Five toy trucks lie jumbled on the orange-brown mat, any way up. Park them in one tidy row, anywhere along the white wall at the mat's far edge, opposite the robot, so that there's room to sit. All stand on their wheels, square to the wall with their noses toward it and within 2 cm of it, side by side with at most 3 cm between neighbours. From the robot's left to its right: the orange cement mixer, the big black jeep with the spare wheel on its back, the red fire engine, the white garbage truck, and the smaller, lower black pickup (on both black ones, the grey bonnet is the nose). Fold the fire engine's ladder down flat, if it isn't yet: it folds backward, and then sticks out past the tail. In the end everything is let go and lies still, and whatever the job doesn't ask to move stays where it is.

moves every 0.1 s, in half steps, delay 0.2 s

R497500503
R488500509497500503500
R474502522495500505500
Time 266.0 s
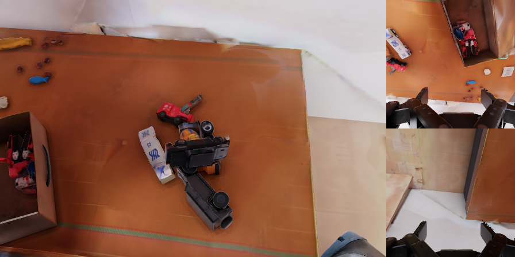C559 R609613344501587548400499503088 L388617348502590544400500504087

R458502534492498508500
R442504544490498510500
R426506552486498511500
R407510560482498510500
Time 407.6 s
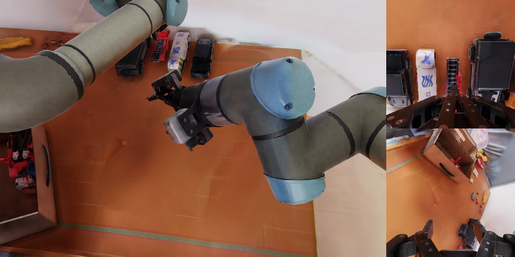C559 R474637343437568537456429556070 L457687451501599513401499515000

L500508502498500500500
L500508502
L500510502
L500510502498500500500
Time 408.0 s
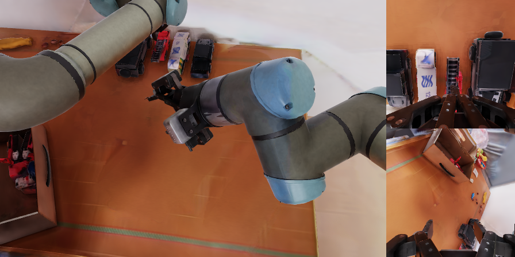C559 R474637343437568537456429556070 L457688451502599512401500515000

L500510502
L500508502
L498508502496500501500
L498510502
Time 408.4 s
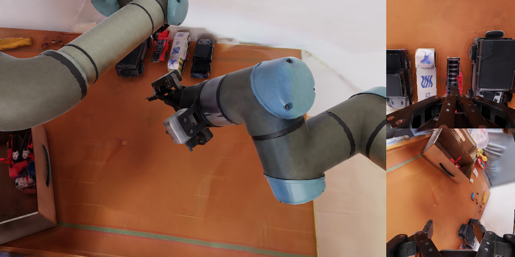C559 R474637343437568537456429556070 L457689452502599512401500515000

L498508502
L500508500
L500508500
L500508502
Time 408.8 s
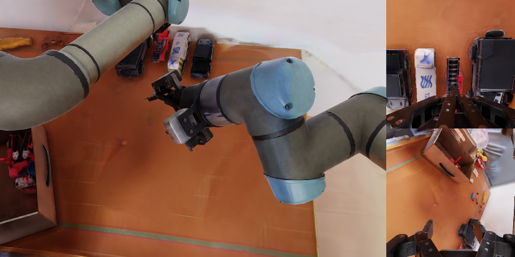C559 R474637343437568537456429556070 L457690452501599510401500515000

L500510502
L500510502
L500508502498500500500
L500508502
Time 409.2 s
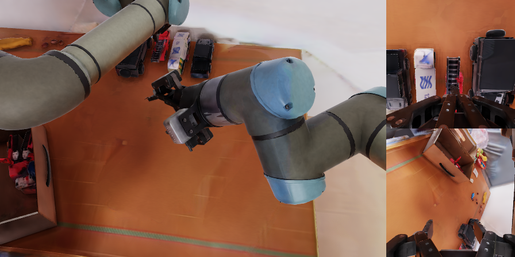C559 R474637343437568537456429556070 L457691452501599510401500515000

L500510500
L498510500
L498510502498500498500
L498510502
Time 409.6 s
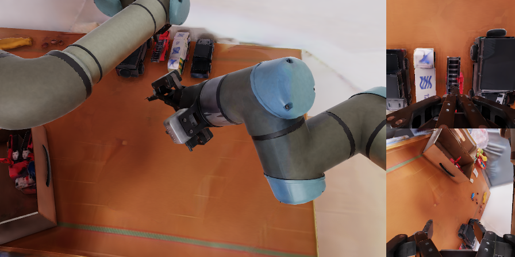C559 R474637343437568537456429556070 L457692453501600509401499515000

L500510502
L500508500
L500510500498500500500
L500510500
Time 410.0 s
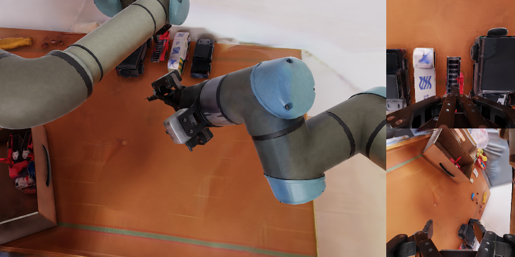C559 R474637343437568537456429556070 L457693453502600509401500515000

L500510502
L500508502
L500506502498500500500
L498508500
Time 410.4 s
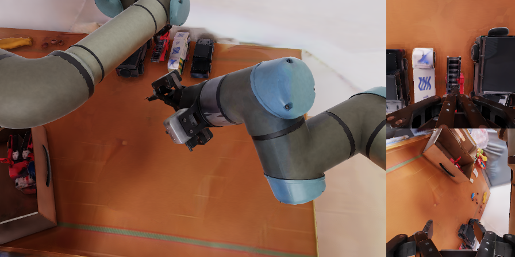C559 R474637343437568537456429556070 L457694453501600508401500515000

L498508500
L498510500
L500510500
L500512498
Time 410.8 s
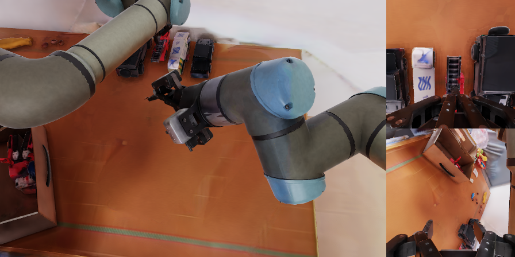C559 R474637343437568537456429556070 L457694453501600507401500516000

L500510498
L500512498
L500508500
L500510500
